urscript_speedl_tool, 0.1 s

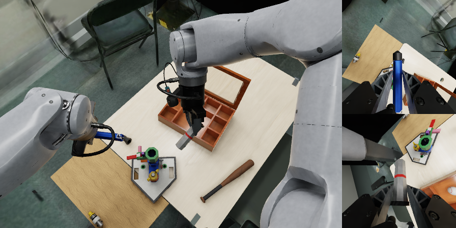R 68 645 292, 7 83 -56, -26 55 79, 26. L -217 622 269, -7 97 23, 14 -21 97, 20. Camera 902, 0 88 47, 100 0 0

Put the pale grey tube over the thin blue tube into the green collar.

speedl(in_tool([0.070, -0.022, -0.013, 0.12, 0.48, 0.51]), a=5) # right
rq_move(255) # right
speedl(in_tool([0.000, 0.000, 0.000, 0.00, 0.00, 0.00]), a=5) # left
rq_move(255) # left
